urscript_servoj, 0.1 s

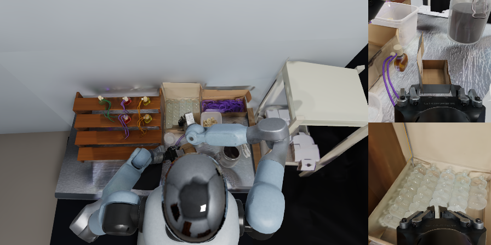R joints 13 69 -81 92 106 -1 51, 562 50 50, 65 24 -72, 34 -94 0, 9. L joints 65 -55 -5 -105 -3 21 42, 350 22 13, 29 -73 -62, -93 -36 0, 60. Camera -33 16 1281, 41 2 -91, 3 -100 -1
servoj([0.2327, 1.1989, -1.4206, 1.6020, 1.8572, -0.0233, 0.8898]) # right
rq_move(233) # right
servoj([1.1404, -0.9615, -0.0942, -1.8389, -0.0490, 0.3703, 0.7264]) # left
rq_move(107) # left

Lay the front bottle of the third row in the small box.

servoj([0.2774, 1.1763, -1.3956, 1.6669, 1.8901, -0.0496, 0.9265]) # right
rq_move(251) # right
rq_move(113) # left
